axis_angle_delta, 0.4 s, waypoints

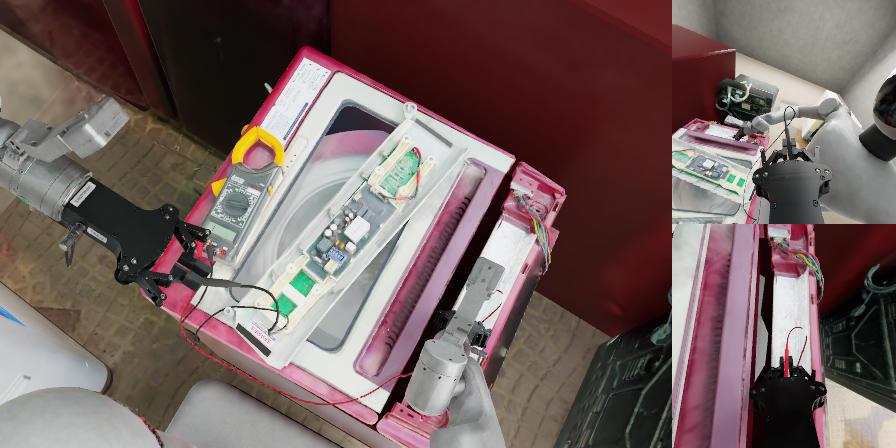R 474 -211 -47, 57 -5 -82, 6 -99 11, 8. L 260 71 442, -2 -96 -29, -92 -10 38, 7. Camera 180 -137 1134, 26 16 -95, 49 -87 -1

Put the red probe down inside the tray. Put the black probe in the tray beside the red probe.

right position: 0.0 0.0 0.8; gripper: 2.1
left position: -1.7 -3.0 -2.2; rotation: 0.49 -0.03 -0.87 3.2; gripper: 0.0
